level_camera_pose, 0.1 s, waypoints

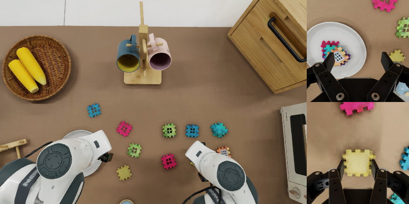R 187 892 -100, -2 100 1, -7 -1 100, 54. L -208 795 -57, -2 100 -1, 95 2 -30, 87. Camera 911, 1 99 15, 100 -1 0
R547723225498600501493499600054 L448699236498600499595502470087

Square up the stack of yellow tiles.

R547723227498600500492500600076 L448699236498600500595502470087
